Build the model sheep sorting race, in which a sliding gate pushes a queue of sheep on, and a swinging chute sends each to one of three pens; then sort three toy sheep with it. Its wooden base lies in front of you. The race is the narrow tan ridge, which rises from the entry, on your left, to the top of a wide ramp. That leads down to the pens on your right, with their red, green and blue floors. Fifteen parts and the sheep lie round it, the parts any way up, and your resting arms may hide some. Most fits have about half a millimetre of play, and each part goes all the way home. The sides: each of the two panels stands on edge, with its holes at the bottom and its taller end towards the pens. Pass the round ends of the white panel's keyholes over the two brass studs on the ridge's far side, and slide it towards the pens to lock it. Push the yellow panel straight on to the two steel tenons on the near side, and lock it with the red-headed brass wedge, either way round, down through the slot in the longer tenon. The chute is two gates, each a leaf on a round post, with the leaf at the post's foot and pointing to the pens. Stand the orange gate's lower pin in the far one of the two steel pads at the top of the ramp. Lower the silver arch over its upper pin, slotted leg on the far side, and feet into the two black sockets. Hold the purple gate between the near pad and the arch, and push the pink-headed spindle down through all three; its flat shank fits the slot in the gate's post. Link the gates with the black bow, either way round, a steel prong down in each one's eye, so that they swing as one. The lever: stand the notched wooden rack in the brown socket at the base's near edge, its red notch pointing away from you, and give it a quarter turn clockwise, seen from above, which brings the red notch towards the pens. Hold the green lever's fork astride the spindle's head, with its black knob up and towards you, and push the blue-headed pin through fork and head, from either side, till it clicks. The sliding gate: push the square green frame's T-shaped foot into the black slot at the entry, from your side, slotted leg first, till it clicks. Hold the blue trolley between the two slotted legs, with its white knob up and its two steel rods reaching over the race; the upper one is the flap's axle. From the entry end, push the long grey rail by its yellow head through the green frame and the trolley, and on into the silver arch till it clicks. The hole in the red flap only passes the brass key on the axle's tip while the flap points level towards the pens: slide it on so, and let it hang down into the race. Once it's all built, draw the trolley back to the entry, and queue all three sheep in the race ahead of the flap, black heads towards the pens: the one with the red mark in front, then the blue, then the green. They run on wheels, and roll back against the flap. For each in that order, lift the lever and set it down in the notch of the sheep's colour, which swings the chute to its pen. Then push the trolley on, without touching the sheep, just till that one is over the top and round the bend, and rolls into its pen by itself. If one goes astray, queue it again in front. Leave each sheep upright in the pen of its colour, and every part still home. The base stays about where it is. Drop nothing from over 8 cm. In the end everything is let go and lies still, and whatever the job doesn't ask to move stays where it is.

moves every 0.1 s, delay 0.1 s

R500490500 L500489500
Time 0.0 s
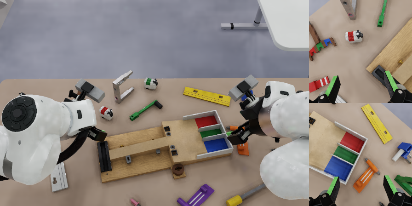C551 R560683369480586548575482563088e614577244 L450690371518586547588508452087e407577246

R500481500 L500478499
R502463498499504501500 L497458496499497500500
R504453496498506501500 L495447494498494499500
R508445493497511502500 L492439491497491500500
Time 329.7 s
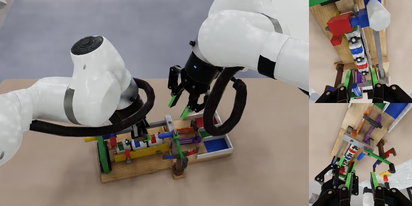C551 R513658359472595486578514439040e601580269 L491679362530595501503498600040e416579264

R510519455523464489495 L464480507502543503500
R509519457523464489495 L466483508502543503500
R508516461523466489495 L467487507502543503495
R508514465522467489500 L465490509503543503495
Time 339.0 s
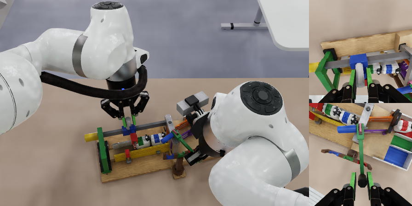C551 R527679341485597521581500558025e606578238 L480682370508598481597496523023e423585278

hold
hold
hold
hold
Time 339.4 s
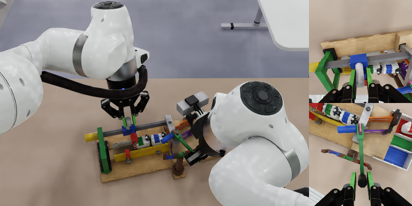C551 R527679341485597521581500558025e606578238 L480682370508598481597496523023e423585278

hold
hold
hold
hold
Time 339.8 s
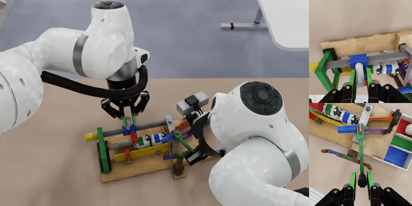C551 R527679341485597521581500558025e606578238 L480682370508598481597496523023e424585278

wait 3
R500500500500500500475
R500500500500500500475
R500500500500500500476
R500500500500500500483
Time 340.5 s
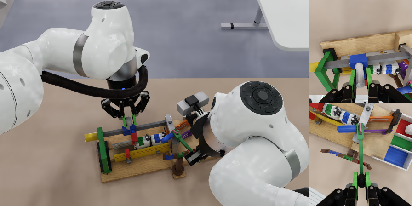C551 R527679341485597521581500558017e606578238 L480682370508598481597496523023e424585278

R500500500500500500483
R500500500500500500483
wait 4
R500495501494500496490
R499490501488500491490
R494487501485504490490
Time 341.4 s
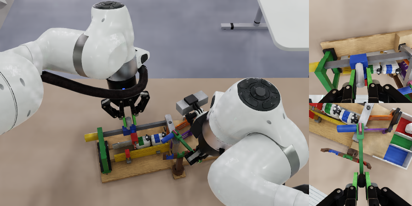C551 R527676341490599514581500558017e605577242 L480682370508598481597496523023e424585278

R491489500487508491490
R485495495493517495490
R480499491497524498490
R479502492501526500490
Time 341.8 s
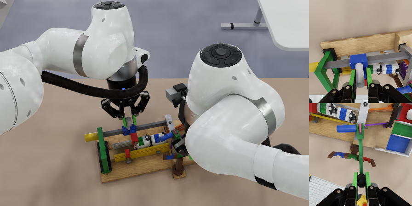C551 R522673339499600502593500537017e601577252 L480682370508598481597496523023e424585278

R478502494501526500490
R477501497500525500490
R477501499499525499490
R478502501501524500490
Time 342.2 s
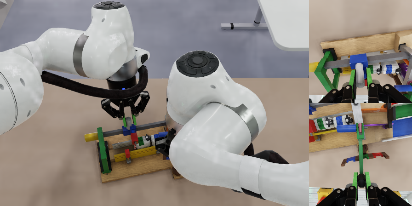C551 R512673337500600503600500498017e599578255 L480682370508598481597496523023e424585278

R480504502502522499490
R488507500506512499490
R495508500508503498490
R499509499509500499490
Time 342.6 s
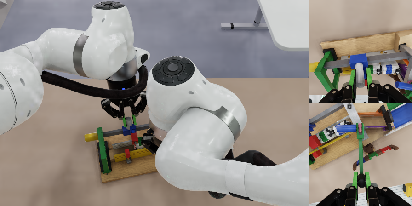C551 R507675337503600509598499479017e597578259 L480682370508598481597496523023e424585278

R500509499508500499490
R499508499507500499490
R499507499506500499490
R499505499504500500490
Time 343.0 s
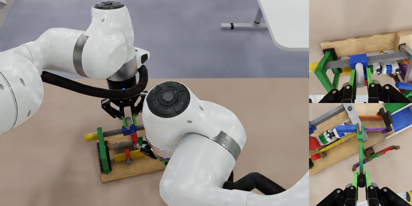C551 R507678336505598521598499479017e597578256 L480682370508598481597496523023e424585278

R500502500
hold
hold
hold
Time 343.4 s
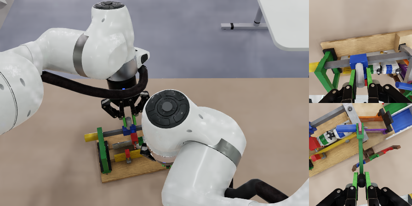C551 R507678336505597523598500479017e597578255 L480682370508598481597496523023e424585278

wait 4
R499501500499500500514 L503500501
R500501500499500500509 L506500501
R500501500500500500509 L512500503
L515500504
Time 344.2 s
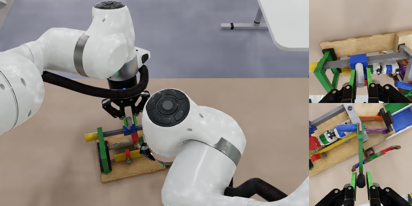C551 R507679337505597522598500479025e597578255 L482682370508598481597496523023e424586279

L517500504
L514500503
L509500502
L507500502
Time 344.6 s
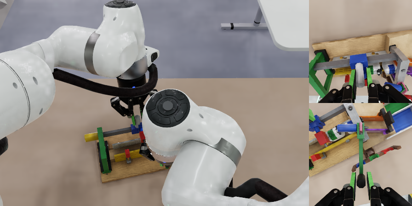C551 R507679336505597522598500479025e597578255 L487682371508598481597496523023e426587281

L507500502
L509500502
L506500501
L505500501
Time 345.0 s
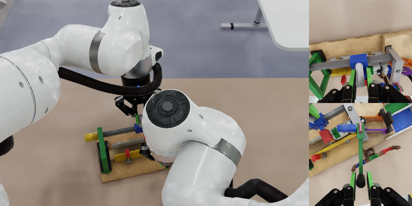C551 R507679336505597523598500479025e597578255 L490682372508598481597496523023e428588282

L506500501
L507500502
L508500502
L504500501
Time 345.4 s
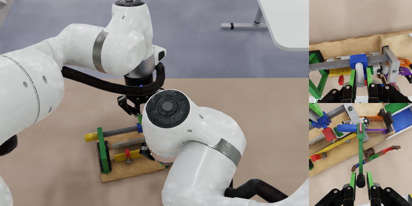C551 R507679336505597523598500479025e597578255 L492682372508598481597496523023e428588283

hold
hold
hold
hold
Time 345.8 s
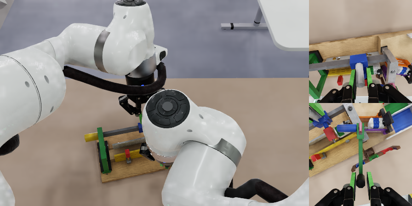C551 R507679336505597523598500479025e597578255 L492682372508598481597496523023e429589284

hold
hold
hold
hold
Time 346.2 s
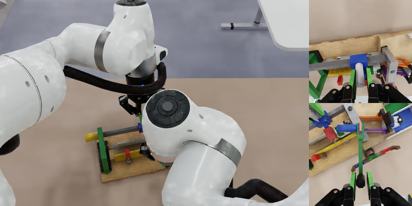C551 R507679336505597523598500479025e597578255 L492682373508598481597496523023e429589284

hold
hold
hold
hold
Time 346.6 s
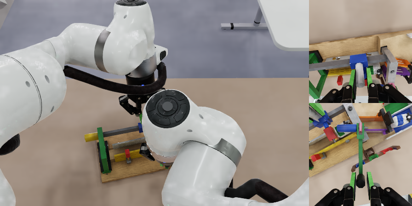C551 R507679336505597523598500479025e597578255 L492682373508598481597496523023e429589284

hold
hold
hold
hold
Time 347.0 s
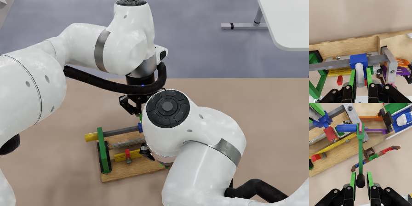C551 R507679336505597523598500479025e597578255 L492682373508598481597496523023e429589284

hold
hold
hold
hold
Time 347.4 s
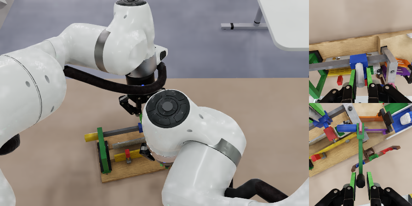C551 R507679336505597523598500479025e597578255 L492682373508598481597496523023e429589284

R500500500500500500475
R500500500500500500475
R500500500500500500476
R500500500500500500483
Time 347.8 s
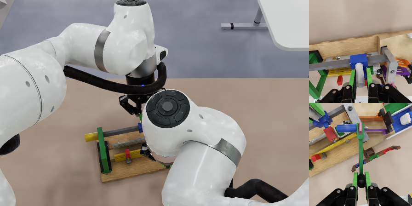C551 R507679336505597523598500479017e597578255 L492682373508598481597496523023e429589284

R500500500500500500483
R500500500500500500483
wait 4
R500495501494500501490
R500490501489500503490
R504487502485495503490
R508489501487490502490
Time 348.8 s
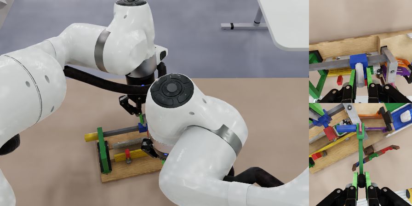C551 R508676337503599513598500480017e597578256 L492682372508598481597496523023e429589284

R514493500493483501490
R519498500497477501490
R519502499502478501490
R516504500504481502490
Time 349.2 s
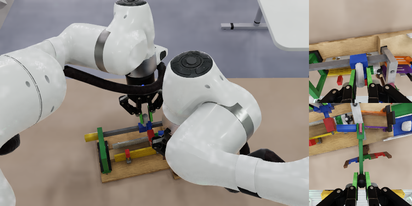C551 R515674337500600504599500510017e599578253 L492682373508598481597496523023e429589284

R508506499507490502490
R503507498508498502490
R499508498508500502490
R500508499507500502490
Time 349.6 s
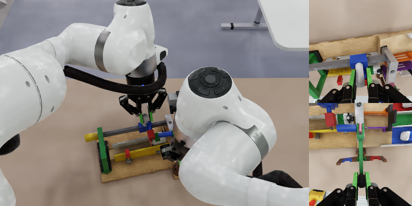C551 R517676337497599514598500519017e601577247 L492682373508598481597496523023e429589284

R500507500507500502490
R500506499507500501490
R500504499504500501490
R500501500
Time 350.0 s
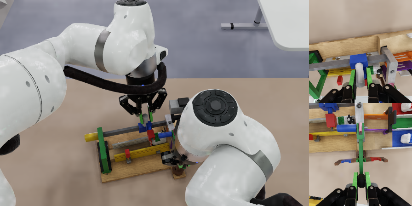C551 R517679336495597524598500519017e601578242 L492682372508598481597496523023e429589284

hold
hold
hold
R499500500500500500514 L503500501
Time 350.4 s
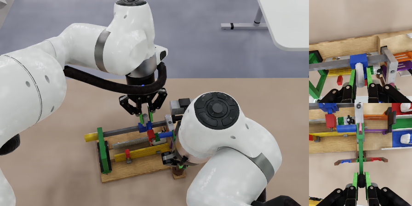C551 R517679336495597523598500519017e601578242 L492682373508598481597496523023e429589284

R499500500500500500509 L506500502
R499500500500500500509 L511500503
L512500503
L507500502
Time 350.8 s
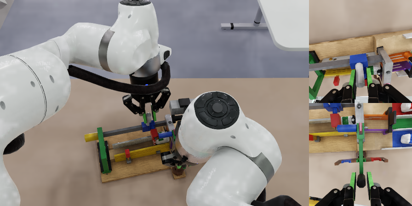C551 R517679336495597523598500519025e601578242 L496682373508598481597496523023e430590285

L505500502
L505500502
L507500502
L504500501
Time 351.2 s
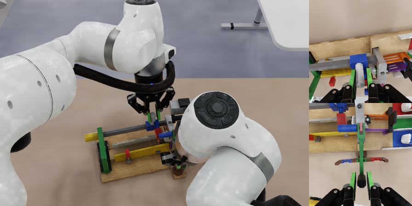C551 R517679336495597523598500519025e601578242 L499682374508598481597496523023e432591286

L503499501
L504499502
L506499502
L506500502
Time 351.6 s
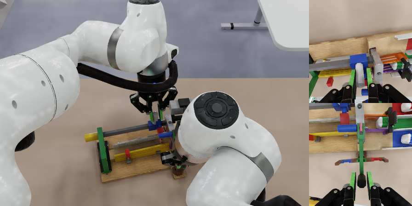C551 R517679336495597523598500519025e601578242 L500682374508598481597496523023e432592287

hold
hold
hold
hold
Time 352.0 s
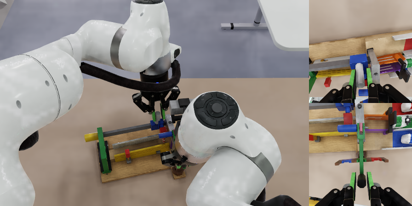C551 R517679336495597523598500519025e601578242 L501682375508598481597496523023e433593288

hold
hold
hold
hold
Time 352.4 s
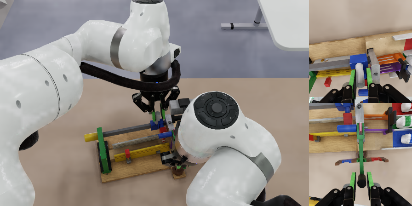C551 R517679336495597523598500519025e601578242 L501682375508598481597496523023e433593288

hold
hold
hold
hold
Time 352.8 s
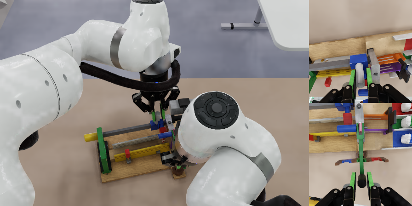C551 R517679336495597523598500519025e601578242 L501682375508598481597496523023e433593288

R500499500 L499499500500500500507
R500499499 L499498500500500500507
R501498499 L500498500
R501498499 L500498500
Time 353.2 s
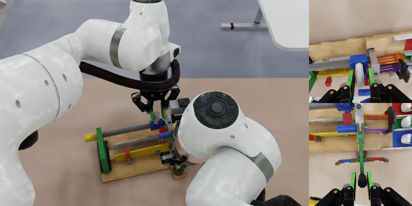C551 R517679336495597523598500519025e601578242 L501682375508598481597496523030e433593288

R501491498 L499492501
R501486496 L498486502
R508472496499503500500 L492472502500496501500
R514463498497507501500 L486463500501493502500
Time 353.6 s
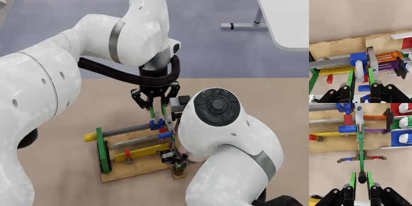C551 R518674336495597523598500518025e602578239 L500677376508598481597496524030e432592287

R534461513495512501508 L465461490503488503500
R548468525494515501508 L449466479503483504500
R557477535494516501515 L439474471503483503511
R553478533495515501508 L441477472504484503511
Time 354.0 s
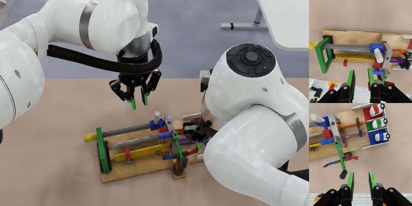C551 R533660343499598518600502498034e604578235 L484662371507599486590500543031e424585276

R553480532495514501515 L442482472504484503517
R555481534495514501508 L441482471504484503508
R555484536495514501515 L440482470504484502514
R554483536495515501510 L441483470504484503507
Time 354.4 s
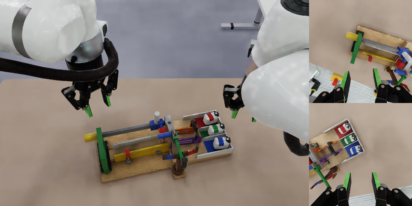C551 R560651360500600510596502473050e605577242 L456651358505600493575501566051e408578253

R551484534494515501510 L443485471503484503509
R549485534494515501500 L445486472503484503500
R536490526495513501500 L459490479503486503500
R524493517496511501500 L473495484503488503500
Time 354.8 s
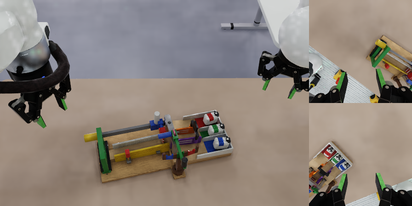C551 R581646373500600502587501452060e606577253 L433645347501600499558500582060e399579237

R508496505498506500500 L491500494502493502500
R502497501 L498502498
hold
hold
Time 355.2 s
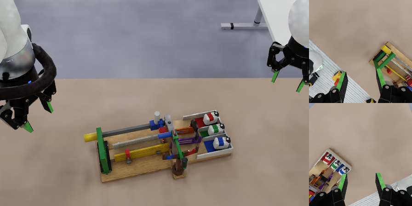C551 R583645375500600500585500447060e606577257 L431644346499600500552500585060e398579232

hold
hold
hold
hold
hold
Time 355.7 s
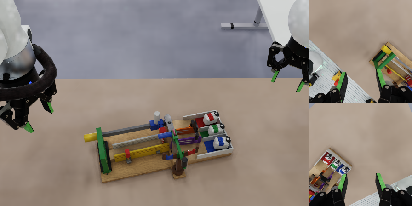C551 R583645375500600500585500447060e606577257 L431645346499600501552500585060e398580231

hold
hold
hold
hold
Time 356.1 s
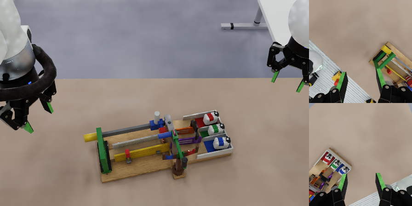C551 R583645375500600500585500447060e606577257 L431645346499600501552500585060e398580231

hold
hold
hold
hold
